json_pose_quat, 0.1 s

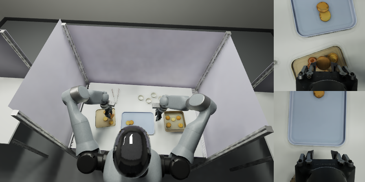R 465 -163 76, -1 15 -99, 100 8 0, 51. L 464 246 59, -6 -12 -99, -99 16 4, 42. Camera -142 -19 1387, 56 3 -83, 6 -100 1
{"right": {"position": [0.465, -0.163, 0.076], "rotation": [0.055, -0.678, -0.731, -0.053], "gripper": 0.051}, "left": {"position": [0.464, 0.246, 0.059], "rotation": [0.060, 0.649, -0.758, 0.025], "gripper": 0.042}}

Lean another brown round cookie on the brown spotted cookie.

{"right": {"position": [0.471, -0.201, 0.079], "rotation": [0.044, -0.678, -0.732, -0.040], "gripper": 0.052}, "left": {"position": [0.459, 0.216, 0.061], "rotation": [0.051, 0.647, -0.761, 0.015], "gripper": 0.039}}
